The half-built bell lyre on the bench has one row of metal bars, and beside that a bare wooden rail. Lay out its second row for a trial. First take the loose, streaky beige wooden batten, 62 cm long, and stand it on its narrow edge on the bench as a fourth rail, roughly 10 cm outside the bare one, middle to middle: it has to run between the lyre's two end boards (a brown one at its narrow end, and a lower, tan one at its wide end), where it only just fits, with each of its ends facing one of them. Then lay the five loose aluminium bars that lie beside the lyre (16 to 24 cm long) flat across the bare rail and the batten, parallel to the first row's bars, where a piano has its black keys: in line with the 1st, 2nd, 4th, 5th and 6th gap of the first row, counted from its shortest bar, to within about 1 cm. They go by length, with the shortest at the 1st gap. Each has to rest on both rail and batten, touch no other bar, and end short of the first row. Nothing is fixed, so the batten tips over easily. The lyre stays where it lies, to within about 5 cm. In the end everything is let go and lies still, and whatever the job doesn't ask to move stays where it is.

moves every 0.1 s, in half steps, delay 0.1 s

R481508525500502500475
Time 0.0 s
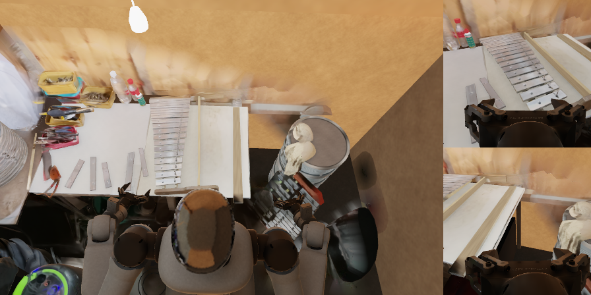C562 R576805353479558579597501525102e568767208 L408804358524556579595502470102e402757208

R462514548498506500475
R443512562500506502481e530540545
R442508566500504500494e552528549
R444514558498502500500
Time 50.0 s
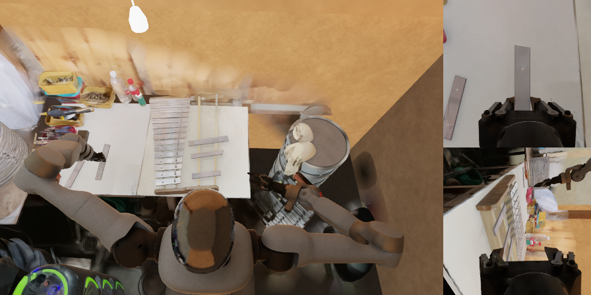C562 R535803369414525545477403510074e632723276 L352820396502597522600499493030e370679322

L641500529503540496490
L641502527500540498490e547484544
L641500529500540498490e548488546
L641498529503540496490
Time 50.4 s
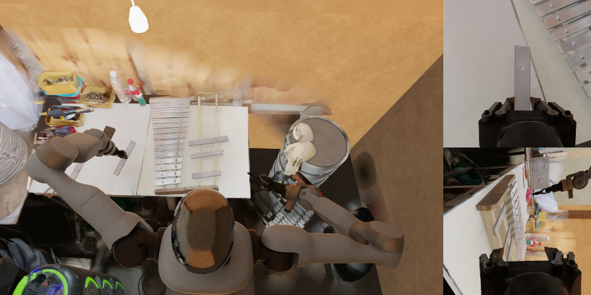C562 R535803369414525545477403510074e632723276 L379820402509597522594499466030e378675329

L637500529503540496490
L639500529500540498490
L639500531502540498490
L638500533503540496490e547512542
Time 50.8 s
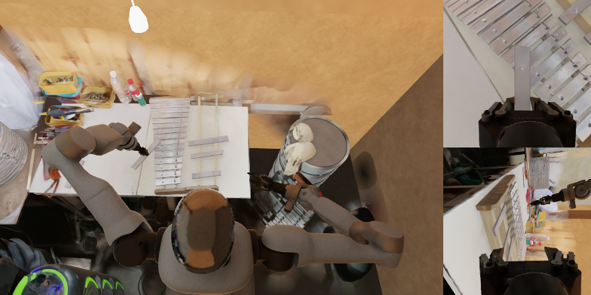C562 R535803369414525545477403510074e632723276 L407820408517597519580498440030e388675338

L635500530503540496490e545516541
L634496532503540496490
L636496534502540498490
L636496536504538499490
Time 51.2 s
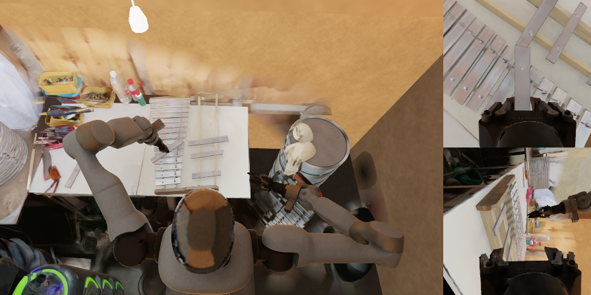C562 R535803369414525545477403510074e632723276 L435820413523596514560498420030e399678347

L635496538505538497490e561530540
L634496536503540496490e558538538
L633498538502538498490
L635496540504538499490
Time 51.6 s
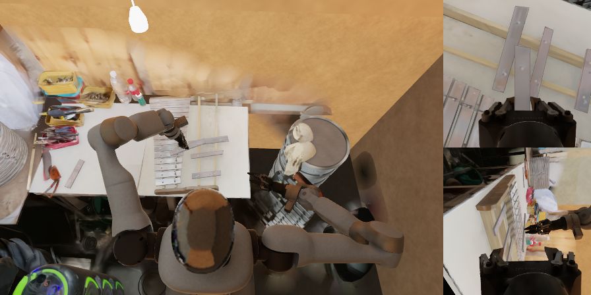C562 R535803369414525545477403510074e632723276 L465821419528596507531498405030e414685356

L615522537505532497490e561564534
L593548534505526497490e543586533
L547562519500512498490
L522552512
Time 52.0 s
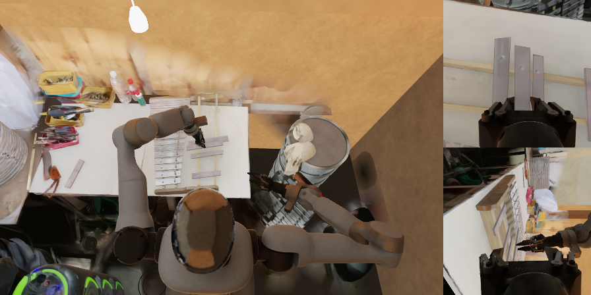C562 R535803369414525545477403510074e632723276 L483828424530595503513499401030e425695362

L498526512
L499506506e491514502
L501496506e490506500
L501498504
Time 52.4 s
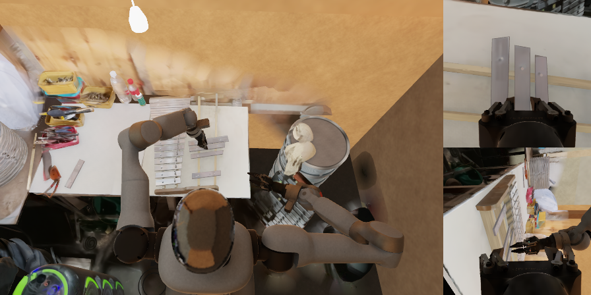C562 R535803369414525545477403510074e632723276 L485833425530595503512500401030e426701363

hold
L497496506
L497498504
hold
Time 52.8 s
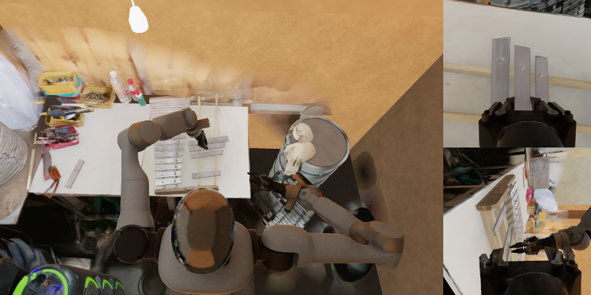C562 R535803369414525545477403510074e632723276 L485833425531595503513500401030e426702363

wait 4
L502506498
L504514499
L504518499
L504516499e487524502
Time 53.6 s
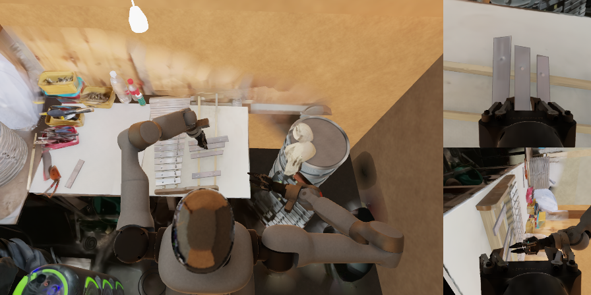C562 R535803369414525545477403510074e632723276 L484834425530595504513499401030e426703363

L504508501e485518501
L502504498
hold
hold
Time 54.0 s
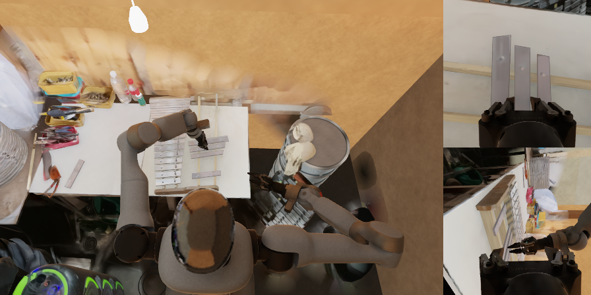C562 R535803369414525545477403510074e632723276 L485835425530595504513500401030e424705363

hold
L500502498500502500514
L500500498500502500509
L500464498500500500507
L496428497
L451416492500490498500e425442475
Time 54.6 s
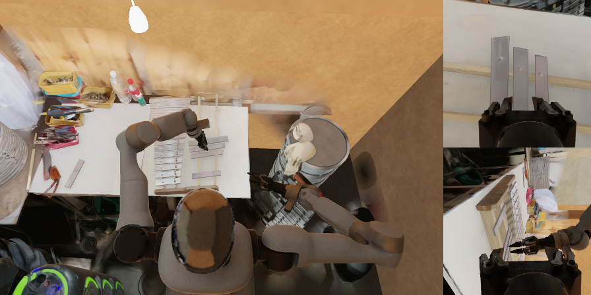C562 R535803369414525545477403510074e632723276 L484831425530595504513500401037e422703362

L409430476500482500500e393444461
L373468463498478500500
L376490456498478500500
L360508455498476502500
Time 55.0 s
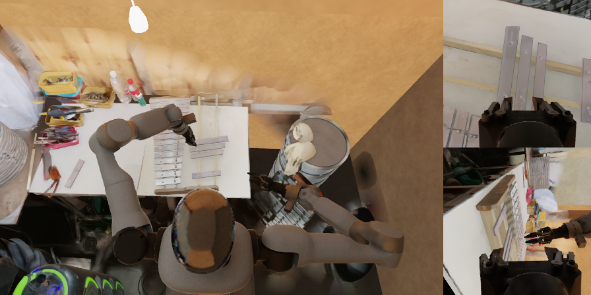C562 R535803369414525545477403510074e632723276 L465819422530595508526500403037e404692355

L362504457498476502500
L363500459498476500500
L361502461500474500500
L361502463500474502500
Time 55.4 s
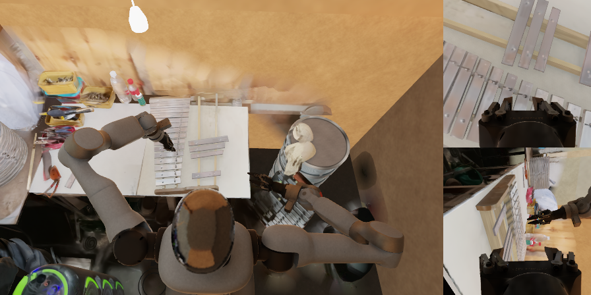C562 R535803369414525545477403510074e632723276 L437819415528595513543500410037e384690343

L363502461498474502500
L362502465498474500500
L359502462500474500500
L358502464500474502500e451500429
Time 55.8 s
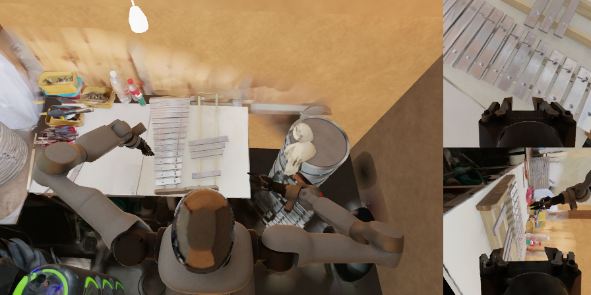C562 R535803369414525545477403510074e632723276 L408820408525595518559500419037e369690328

L360500465498474502500e458502433
L360498467500474500500
L355500468500472500500
L356502466500474500500
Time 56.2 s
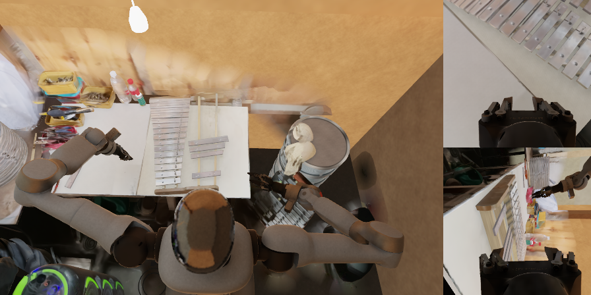C562 R535803369414525545477403510074e632723276 L377820400521595522574499433037e359692312

L355498470500474502500
L353500468500472502500
L353498468500472502500
L352500467500472502500
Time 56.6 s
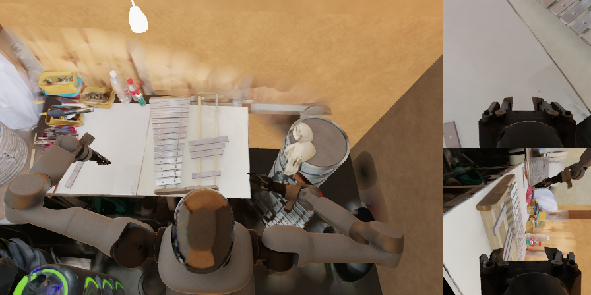C562 R535803369414525545477403510074e632723276 L352820394517595525584499446037e354696303

L350498467500472502500
L348498466500472502500
L348500464500472502500
L355508468502474502500
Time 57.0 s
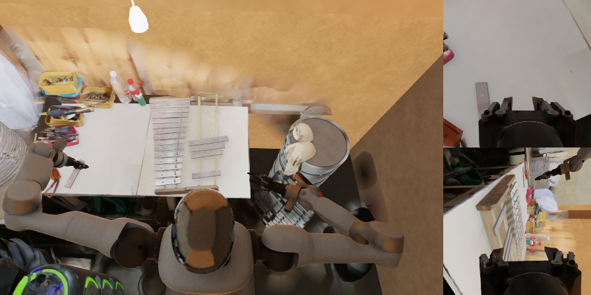C562 R535803369414525545477403510074e632723276 L324820387512596527593499463037e352701300

L363512471502476502500
L401538477499484504500
L435556489499492506500
L473564495
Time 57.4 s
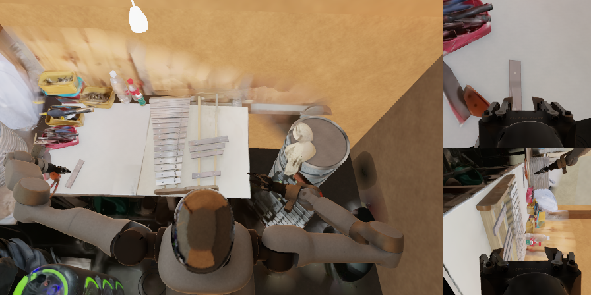C562 R535803369414525545477403510074e632723276 L303826383508595529597499476037e354708307

L485558495
L494532499
L496510499
L497498504
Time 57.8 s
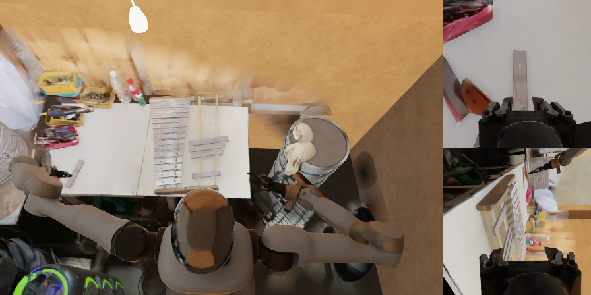C562 R535803369414525545477403510074e632723276 L300835381507596529597500477037e356715313

hold
L501498504
L503498505
hold
hold
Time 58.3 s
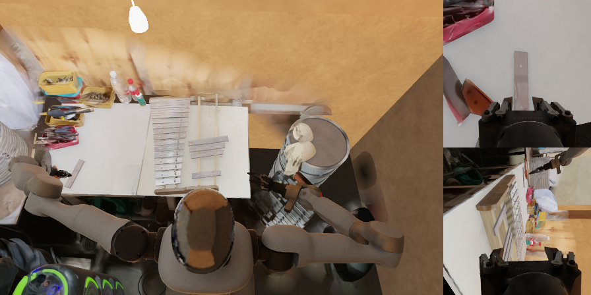C562 R535803369414525545477403510074e632723276 L300835382507596529597500477037e356715314

hold
hold
L498524500500500500515
L498548500500500500515
L497552495498500500511
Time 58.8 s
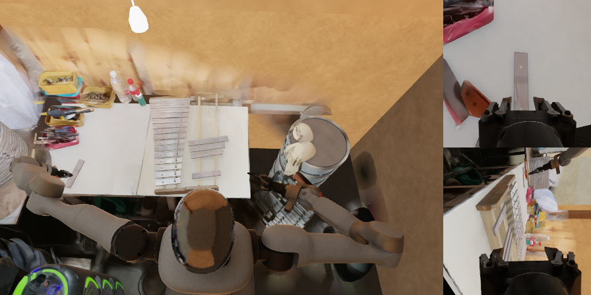C562 R535803369414525545477403510074e632723276 L300838382507595529597500477045e357717315

L493542497
L490528498
L493520497
L493510495
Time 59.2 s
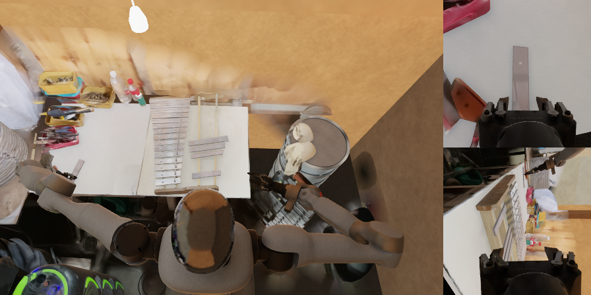C562 R535803369414525545477403510074e632723276 L301845383507595530597499477052e359725319

L494506491
L493502493
L495502495e496498491
L496500497e492498488
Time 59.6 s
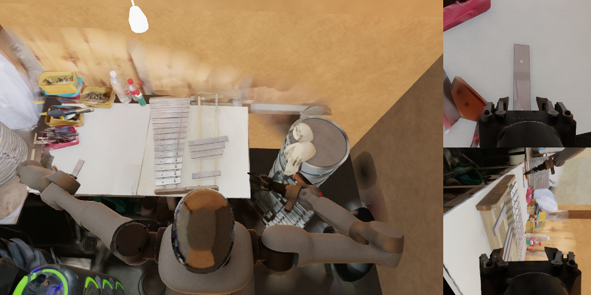C562 R535803369414525545477403510074e632723276 L300846382507595529597500477052e361726322

Le492498486
hold
L497502495
L499504496
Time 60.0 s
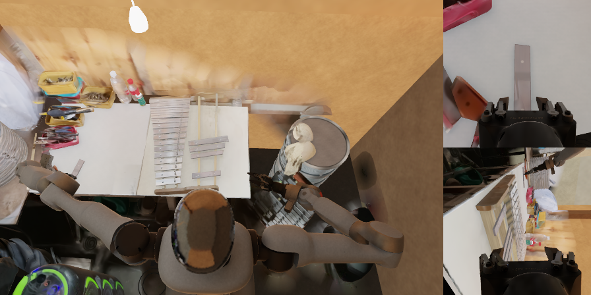C562 R535803369414525545477403510074e632723276 L300846382507595529597500478052e361726322

Le494498491
Le492498488
Le492496486
Le492496486
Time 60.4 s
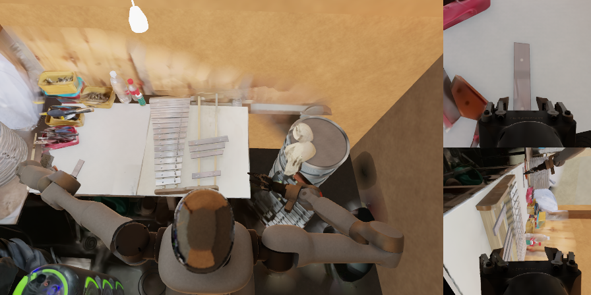C562 R535803369414525545477403510074e632723276 L300846382507596529597500477052e361726322

Le492496486
Le492496486
Le492496486
L500500500500500500460
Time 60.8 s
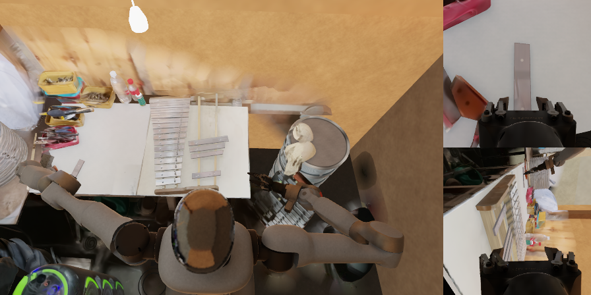C562 R535803369414525545477403510074e632723276 L300846382506596529597500477052e361726322

L500500500500500500460
L500500500500500500460
L500500500500500500468
L500500500500500500468
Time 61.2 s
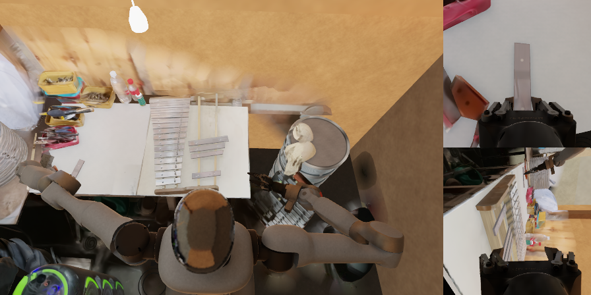C562 R535803369414525545477403510074e632723276 L300846382506596529597500477033e361724322

L500500500500500500468
L500466500
L500434502
L499406504
L507400497
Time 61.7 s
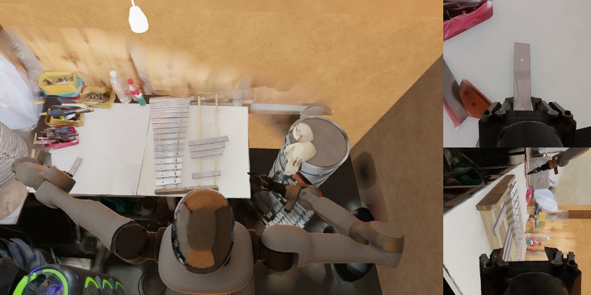C562 R535803369414525545477403510074e632723276 L299837382506596528597501476033e360716321

L532410502500504498490
L557428503501508496490
L603462506501516494490
L633486507501524496490e500428457
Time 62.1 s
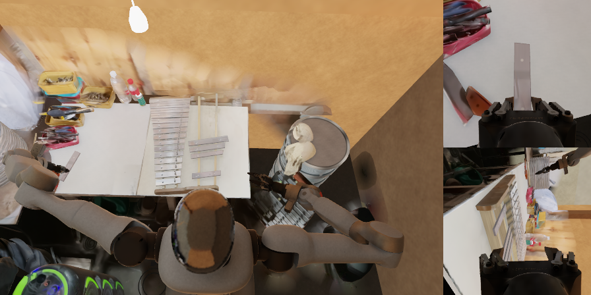C562 R535803369414525545477403510074e632723276 L306820383507596528596501472033e358698314

L659502508501528494490e503440462
L663504509501528494490
L662504507501530496490
L659502508501530496490
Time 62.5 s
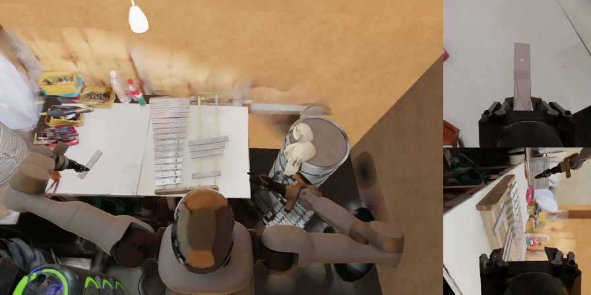C562 R535803369414525545477403510074e632723276 L334819385513595527589500455033e360686309

L658504506501528496490e507476493
L657502508501528496490e505486495
L661498513501528494490
L657498510501530496490
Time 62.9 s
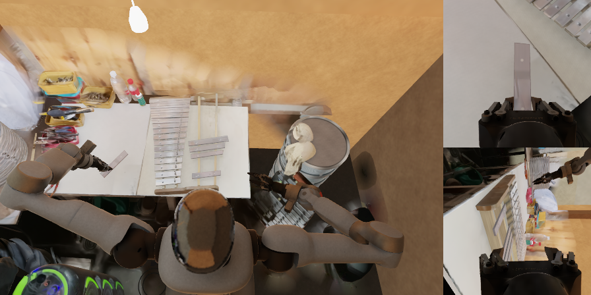C562 R535803369414525545477403510074e632723276 L363820387520595524578499438033e363680310

L653500509500530498490
L653502507500528498490e513502527
L653500507500528498490e513508529
L653498507501530496490
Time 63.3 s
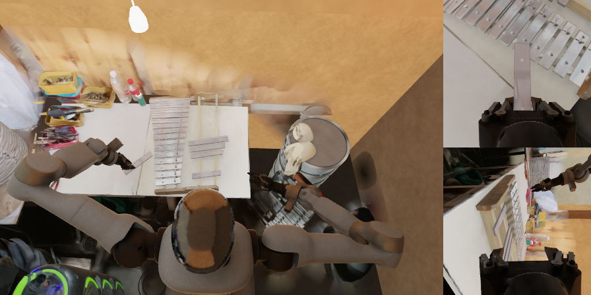C562 R535803369414525545477403510074e632723276 L393820389525595520564499424033e367678317

L651500509502530498490
L651500511502528498490
L651500507500528498490e541510561
L649498508500530498490e543516561
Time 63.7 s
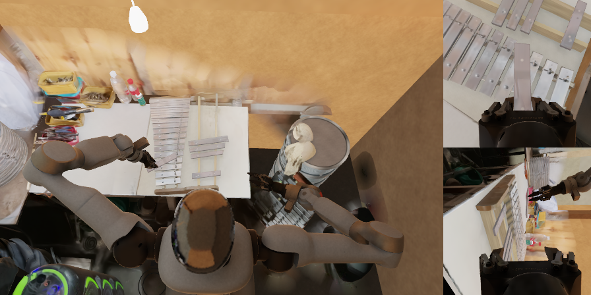C562 R535803369414525545477403510074e632723276 L423820391530594515548499412033e375678328

L649498510503530496490
L648498512502528498490
L646500512502528498490
L646498514502528498490e573520563
